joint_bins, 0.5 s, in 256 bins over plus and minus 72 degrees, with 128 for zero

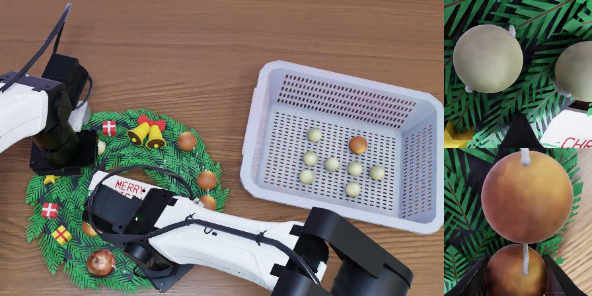R joints 59 103 59 -47 0 110, 146 5 36, -1 0 -100, -76 -65 1, 35. L joints -16 111 67 -48 6 -16, 311 150 29, -4 -10 -99, 3 -99 10, 0. Camera 4 -7 833, 40 -11 -91, -3 -99 11

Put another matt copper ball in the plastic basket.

124 115 146 97 128 121 83 128 128 128 128 128 128 0
